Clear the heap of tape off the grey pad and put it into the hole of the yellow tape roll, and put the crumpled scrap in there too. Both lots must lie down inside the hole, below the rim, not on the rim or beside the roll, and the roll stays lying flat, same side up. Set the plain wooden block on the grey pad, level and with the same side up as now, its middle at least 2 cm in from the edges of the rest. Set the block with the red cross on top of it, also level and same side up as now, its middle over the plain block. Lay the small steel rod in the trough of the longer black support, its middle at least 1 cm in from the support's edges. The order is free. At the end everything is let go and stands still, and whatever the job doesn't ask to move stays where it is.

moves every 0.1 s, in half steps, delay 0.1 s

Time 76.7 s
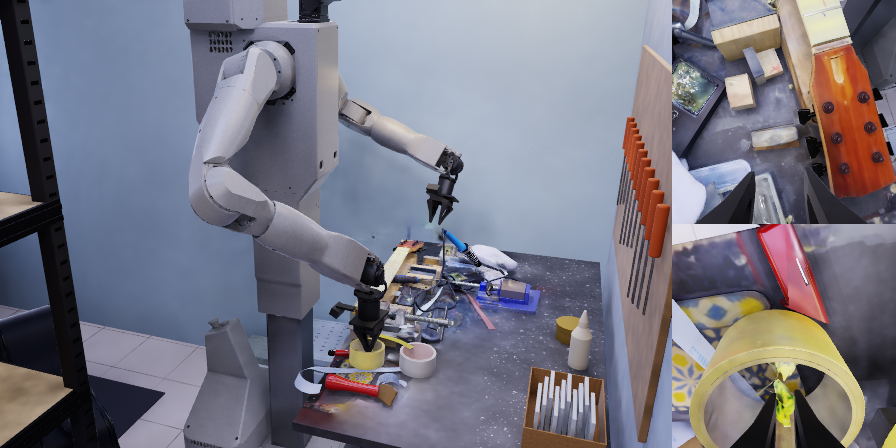C520 R523719613501600499545500589013e436606580 L585689775470585456417500555030e512614853 E500555

R499498503500500500505
hold
R499498503
hold
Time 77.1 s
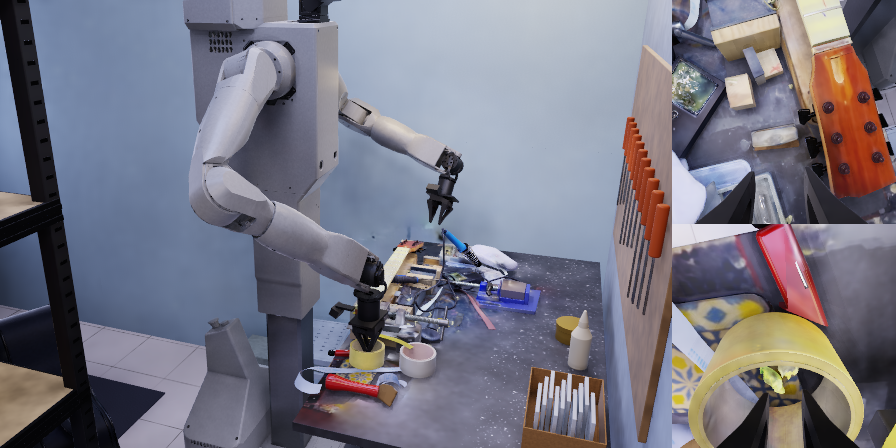C520 R522719614501600500545500589020e436606580 L585689775470585456417500555030e512614853 E500555

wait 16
R500482500 L501506489506498498500
R500468500 L502516480511496494500
R503444501 L502530461515494489505
R502426493 L501542447518492483505
R508436491 L500532456514494487500
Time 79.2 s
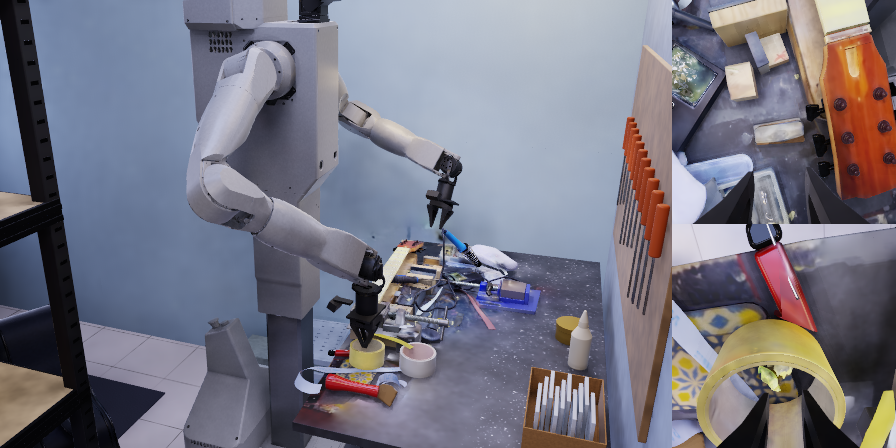C520 R520714616499600500545500589020e435604579 L586694772477590464415499553033e512616851 E500555

R521434493500506500500 L499530454513494489507
R525432500501510502500 L505538454518492485506
R530432509503508501500 L511536456518492485500
R539440508502510499500 L502536449512494492507
